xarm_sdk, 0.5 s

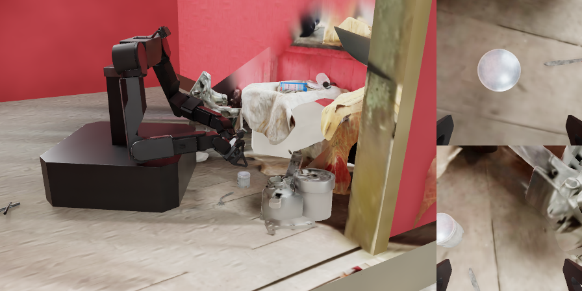R 446 -98 196, 66 31 -69, 46 -89 4, 100. L 404 96 136, 35 -44 -82, -67 -74 11, 99. Camera 531 -1765 877, -10 93 -34, 99 11 0
right.set_servo_cartesian([445.7, -97.9, 195.8, 176.6, -46.6, 29.9])
right.set_gripper_position(847)
left.set_servo_cartesian([404.2, 95.6, 136.3, 172.3, -33.8, -37.7])
left.set_gripper_position(843)

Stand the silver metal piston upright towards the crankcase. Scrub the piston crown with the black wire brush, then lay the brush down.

right.set_servo_cartesian([390.6, -63.3, 88.9, 186.3, -16.2, 39.3])
right.set_gripper_position(845)
left.set_servo_cartesian([404.3, 95.4, 136.4, 172.4, -33.9, -37.8])
